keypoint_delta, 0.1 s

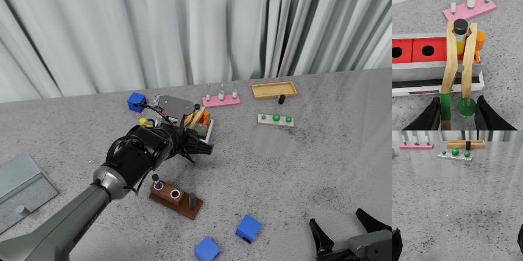R 307 602 214, -19 25 95, 98 -3 20, 100. L -28 549 408, 26 66 70, 95 -2 -33, 31. Camera 657, 0 80 60, 100 0 0

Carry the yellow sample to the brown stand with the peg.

R500500500500500500500500500 L504500499506501496491501501
